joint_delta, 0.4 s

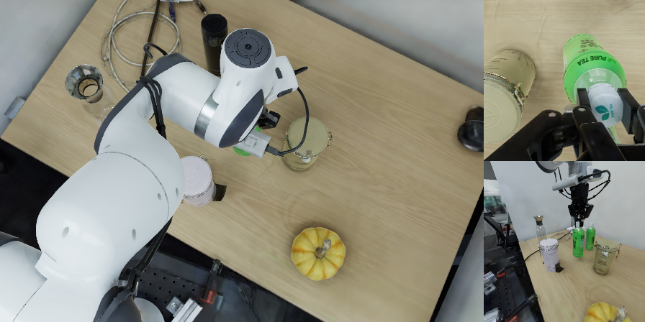R joints -4 -1 -6 -134 1 135 -6, 500 -87 243, 1 1 -100, 9 100 1, 29. Camera 181 -193 1230, 23 8 -97, 35 -94 0

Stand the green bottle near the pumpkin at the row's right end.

R492642497678515458490471
